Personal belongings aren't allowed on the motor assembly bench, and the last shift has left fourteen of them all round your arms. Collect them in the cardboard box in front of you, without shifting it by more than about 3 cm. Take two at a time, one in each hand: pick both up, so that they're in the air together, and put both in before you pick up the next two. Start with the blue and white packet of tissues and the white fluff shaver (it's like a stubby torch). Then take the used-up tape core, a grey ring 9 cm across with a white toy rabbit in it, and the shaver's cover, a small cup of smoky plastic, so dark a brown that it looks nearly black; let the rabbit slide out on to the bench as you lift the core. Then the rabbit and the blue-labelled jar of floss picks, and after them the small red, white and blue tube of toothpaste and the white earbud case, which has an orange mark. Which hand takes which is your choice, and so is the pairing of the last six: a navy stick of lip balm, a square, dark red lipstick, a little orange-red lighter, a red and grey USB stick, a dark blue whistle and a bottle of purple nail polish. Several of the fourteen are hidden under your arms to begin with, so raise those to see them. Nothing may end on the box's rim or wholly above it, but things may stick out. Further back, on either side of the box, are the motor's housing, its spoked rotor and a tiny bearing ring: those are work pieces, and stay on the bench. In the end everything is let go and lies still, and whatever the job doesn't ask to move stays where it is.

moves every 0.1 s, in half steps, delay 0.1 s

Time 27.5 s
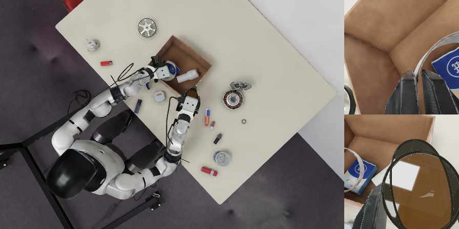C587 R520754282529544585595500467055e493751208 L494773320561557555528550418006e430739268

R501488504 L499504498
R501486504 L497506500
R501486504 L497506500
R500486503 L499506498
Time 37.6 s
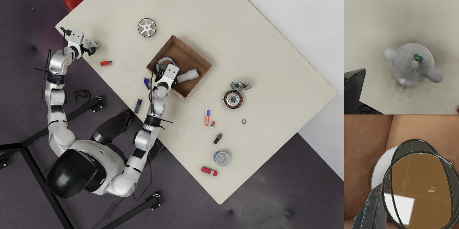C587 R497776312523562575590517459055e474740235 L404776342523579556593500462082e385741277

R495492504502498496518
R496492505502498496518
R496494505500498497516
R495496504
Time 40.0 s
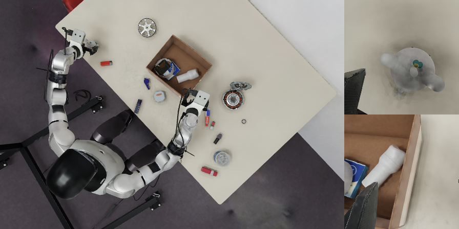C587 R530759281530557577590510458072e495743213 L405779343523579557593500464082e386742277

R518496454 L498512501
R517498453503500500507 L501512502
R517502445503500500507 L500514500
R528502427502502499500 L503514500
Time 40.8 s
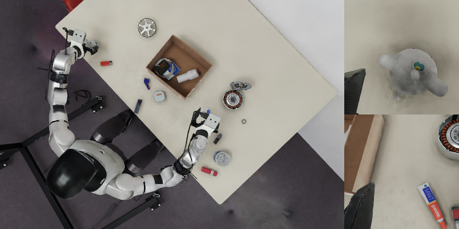C587 R540761260533557575589508454078e498746196 L406781344522579558594499465082e387743277

R516496448 L498514501
R515496449503502498505 L500512500
R515500439502502499505 L503514500
R520502423500504497500 L503514500
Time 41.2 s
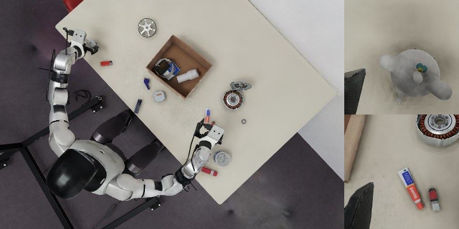C587 R544762248536558573588507452082e498746188 L405782344522578558594499465082e387743277

R515494447 L500514500
R514494448502502499500 L500512500500498503500
R515496437502504499500 L503512500
R519504419497508500500 L503512500
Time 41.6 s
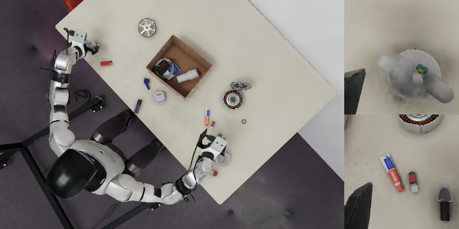C587 R547763237538559571586505450082e497745180 L406783344522579558594499466082e388743277

R514496442 L500512500
R513492443500504497500 L500512500
R515500432499504498500 L501512502
R517502415498506497500 L500514500
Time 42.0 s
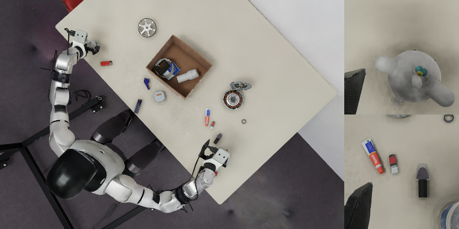C587 R549765225540561569585504447082e494744173 L406784345521578558594499467082e388744277

R515496439499506496500 L500512500
R513502440498506494500 L502512499
R510514433495506496500 L502514499
R511524417493508498500 L503512500
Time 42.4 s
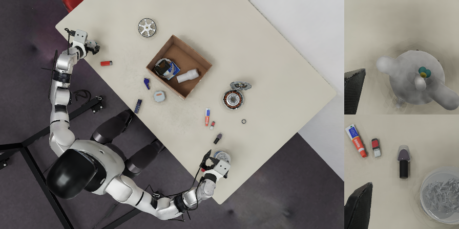C587 R550768214542562567583503445082e491744167 L406785345521578558594499467082e389744277

R510510440498506497500 L502512499
R516528471 L501512502
R518550494 L503512500
R518568497 L500514500
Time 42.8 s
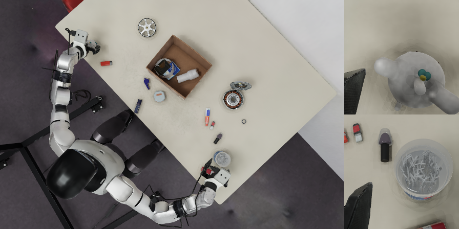C587 R553772209545560566582502443082e489745165 L406786346521578558594499467082e389744277

R511554494 L502512499
R510544497493502500500 L502510499
R511534504 L503508498
R511534504 L502508499
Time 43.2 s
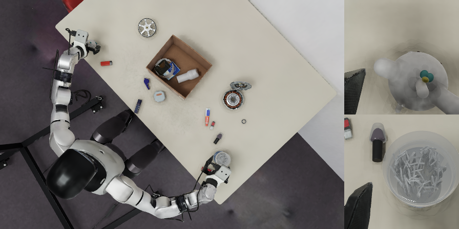C587 R555779211545560566582502443082e490748169 L406787346521578558594499467082e390744277

R510532500 L502508499
R508528497 L502510499
R506524498 L503510498
R505522496 L503508498
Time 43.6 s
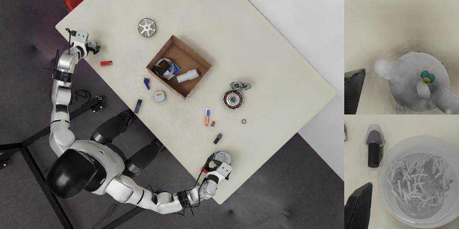C587 R556783213545561565582501442082e492750172 L406787346521578558594499467082e390744277

R504520499 L502506499
R505520496 L502506499
R502518496 L502508499
R500514493 L500508497
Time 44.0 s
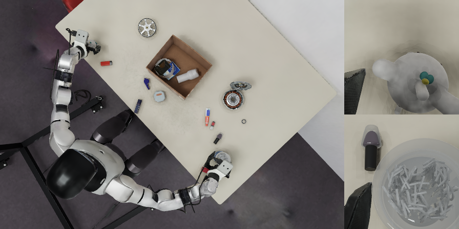C587 R558785214546561565581501442082e493750174 L406787346521578558594499467082e390744278

R498508491 L503506498
R498506491 L503506498
R498506491 L500506497
R498504491 L503506498
R498506491 L502506499
R498504494 L500506497
R497506492 L500506497
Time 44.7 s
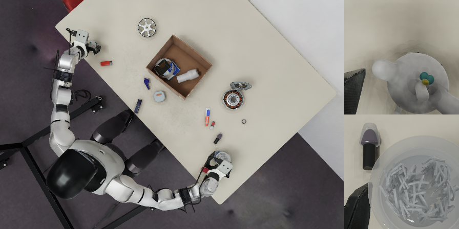C587 R558785214545561565581501442082e493750175 L406787346521578558594499467082e390744278

R498506491 L500506497
R497504492 L500506497
R498504491 L500508497
R500504493 L500508497
R500504493 L500506497
R498506491 L500506497
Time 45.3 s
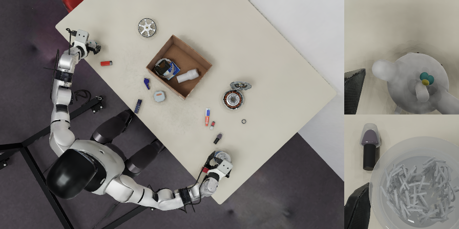C587 R558785214545561565582501442082e493750175 L406787346521578558594499467082e390744278

R497506490 L500506497
R498506491 L500506497
R496508488498502501460 L502508496500502503460
R493510488498502501460 L502510496500502503460
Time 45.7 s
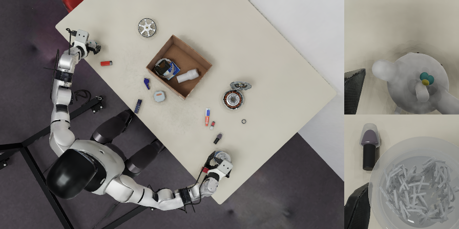C587 R558785214545561565581501442069e493750175 L406787346521578558594499467069e390744278

R494506489498500501460 L502508496498502501460
R497504492498500501460 L502508496498502501460
R497506492498500501460 L502508496498500501460
R497506492498502501460 L500506497498500501460
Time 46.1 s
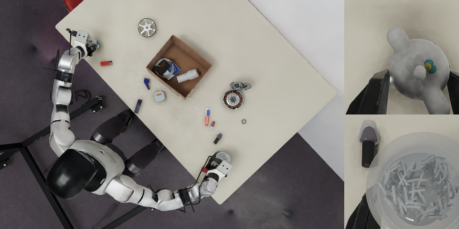C587 R557786213546561564582500442063e493750175 L406788346521578558594500466042e391744278

R510478507503504500490 L520486500499506498460
R523450521507508502490 L538466501500512497490
R527426550511510504490 L561446502504518495490
R523424568512512506490 L573438501505522494490
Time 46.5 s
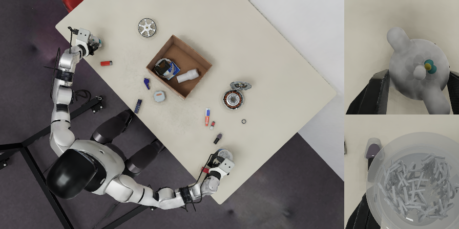C587 R561778219548558566580502440063e495748178 L412782347527577558592497462042e392741279

R507444574510510507490 L576444499505522494490
R498464568507508510490 L572460494504520495490
R490478567506504511490 L567472490504518495490
R493484548505502506490 L548480494503512498490
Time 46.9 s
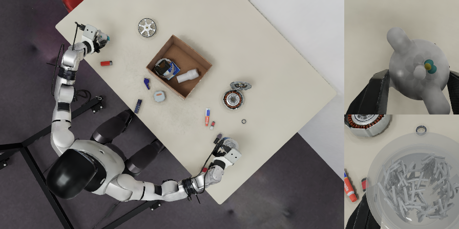C587 R562767234549555568577510437063e498745186 L424773347537573557587493451042e396738280

R490490547505502506490 L551478492505512496490
R486486555505502506490 L560476490505514496490
R480478574508500507490 L570472488505518494490
R485486551504500505490 L554478492504514495490
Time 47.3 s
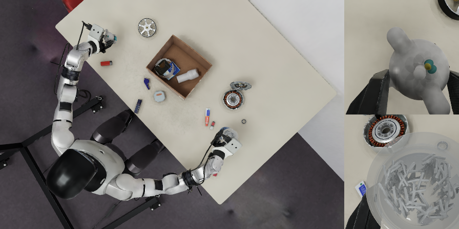C587 R560764244548554569576514436063e499744193 L434768345544570556583492445042e399737280

R484488552505500506490 L552484489502514496490
R480486557503502508490 L559484486505514496490
R473480575506500508490 L571478485506518495490
R481488551504500505490 L554480490506514495490
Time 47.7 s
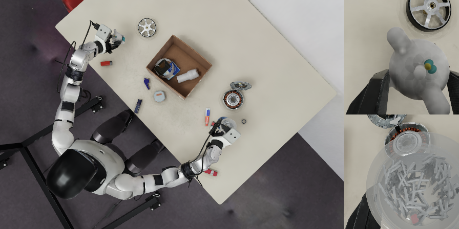C587 R557760255547553571575519437063e499742200 L443765343551568553578490438042e403736280

R477488549505500506490 L556478488506514495490
R474482556505500506490 L558484484506514495490
R463474575509498508490 L572478479506518495490
R476482552505500506490 L554482485506512495490
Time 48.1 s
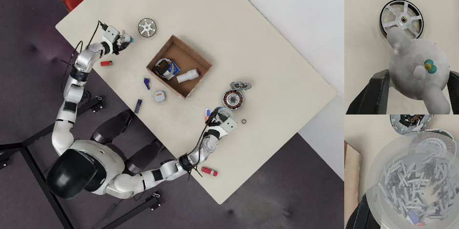C587 R552757265545552572574523437063e498741207 L453762341558564551572489432042e407735280

R472486550505500506490 L554482482506512495490
R469480555504502505490 L559482479506514495490
R458474571506500505490 L573476474507518492490
R470480550505500504490 L556480481508514494490
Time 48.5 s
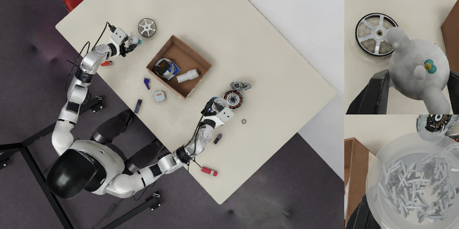C587 R547754275544553573573527437063e496738214 L462758338564560548567488427042e410734280

R468482548505500506490 L555486480506514495490
R462480556506502505490 L561484475508516494490
R448474571508500507490 L573482468510518493490
R464480549505500504490 L552486476508514494490
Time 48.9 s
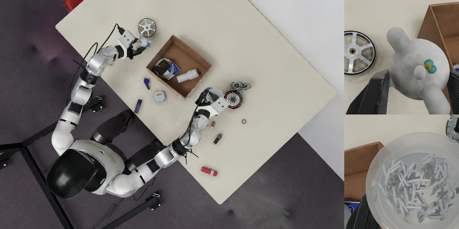C587 R540752285542553574571531437063e493736220 L472756334570556545560488421042e414733278

R464482546505502504490 L554488475509514496490
R456488552506502505490 L557490470509516496490
R441486566508500507490 L573492461510518493490
R462484546506502505490 L551492472508514494490
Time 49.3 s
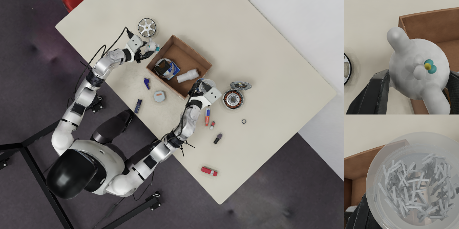C587 R532751294540553574569535437063e489735225 L481755329575552541553488416042e418734277

R459496542505504506490 L552500469508514494490
R452508546503506508490 L555508467511516494490
R437514556504504509490 L567516456511520492490
R459504538505504506490 L545516470509514496490
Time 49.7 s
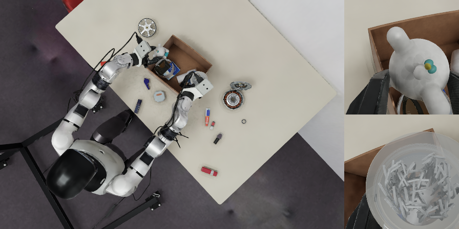C587 R523754301539556573566539435063e484734230 L490757324581547536545489412042e421735275

R466520528503506508490 L539524469508512497490
R465534523500508507490 L538534467508512497490
R460544527502508509490 L542540459509516496490
R470536520500508507490 L533532468509514496490
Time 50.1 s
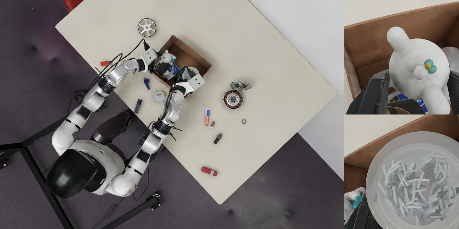C587 R517761305539558571561542433063e480736232 L495763319584544532540490409042e424739273

R484530509501506504490 L527524473508512497490
R491528504501506504490 L521522475506508498490
R496522501500504503490 L518520477506508498490
R497514502501504502490 L516514478506508498490
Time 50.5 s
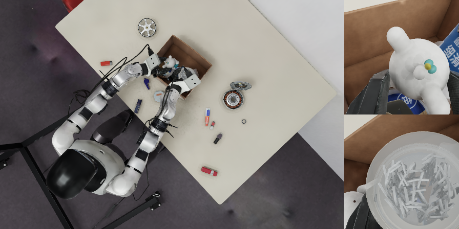C587 R514767306539561569556544430063e478738233 L498768316586542530536491407042e425742271

R496514501 L517506480506508498490
R494512502501502502490 L516508481504508499490
R492510503 L517506480506508498490
R494510505501500502490 L519504479505508496490
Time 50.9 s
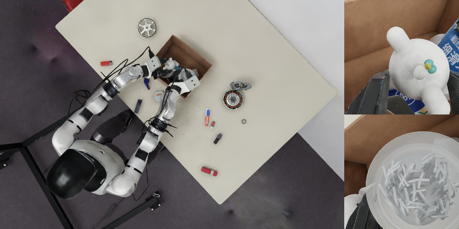C587 R515770305540562568553544428063e478740233 L498770315586541529535493407042e425743271

R491512504 L519504479505508496490
R491508504 L519502479503508498490
R488504507 L516502478502508499490
R488500507 L513502478501508502490
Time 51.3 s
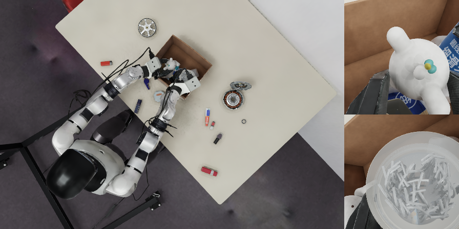C587 R515772305540562567552545427063e477740233 L499770315587539530535495406042e425744270

R489496508 L513504478500508503490
R492488509 L515504479500508503490
R493488510 L513504480500506500490
R493486510 L513502480500506500490
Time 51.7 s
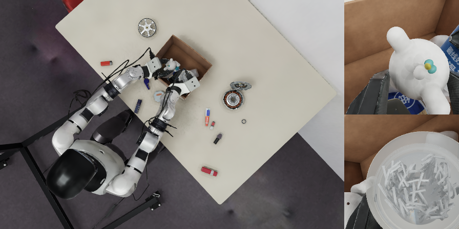C587 R515773304540563566552544427063e477740233 L499770315587540530534495406042e425744270

R493488510 L513502480500506500490
R494486509 L512504479498508501490
R494486509 L513504480498508501490
R493484510 L513504480498508501490
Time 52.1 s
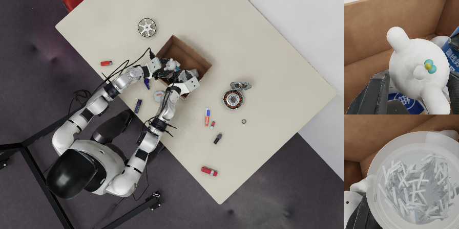C587 R514774304539564566552544427063e477740233 L499770315587539529534495406042e425744270

R493484510 L511504482501506502490
R493486510 L511502482
R493486510 L511502482
R493486510 L511504482500506503490
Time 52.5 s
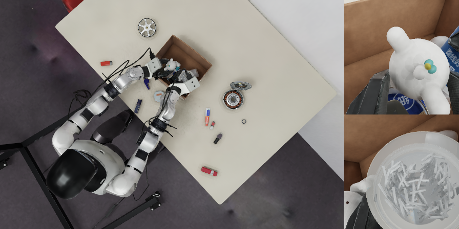C587 R515773304540564566552544427063e477741233 L499770315587539530534495406042e425744270

R491486512 L511504482498506501490
R491486512 L511504482498506501490
R491486512 L511504482500506500490
R493486510 L511504482500506500490
R493486510 L511502482500506500490
R493486510 L511504482498506501490
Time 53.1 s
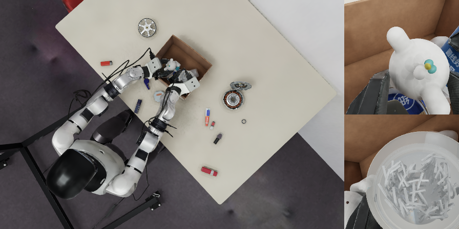C587 R515773304540564566552544427063e477741233 L499770315587539530534495406042e425744270

R493486510 L511504482498506501490
R493486510504498499518 L511504482500506503538
R493486510504498499518 L511504482498508501538
R494488509503498498516 L511504482498506501533
